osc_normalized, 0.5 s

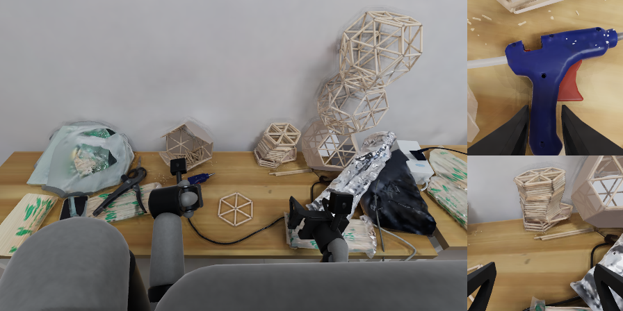R 386 -138 123, 97 10 -20, 6 -98 -19, 90. L 469 192 32, 60 0 -80, 12 -99 9, 29. Base. Camera 63 63 634, 69 -1 -72, -2 -100 0

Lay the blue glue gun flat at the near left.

[0.000, 0.000, 0.000, 0.000, 0.000, 0.000, -0.99, -0.126, 0.066, 0.256, -0.423, -0.130, -0.135, 1.00, 0.000, 0.000, 0.000]
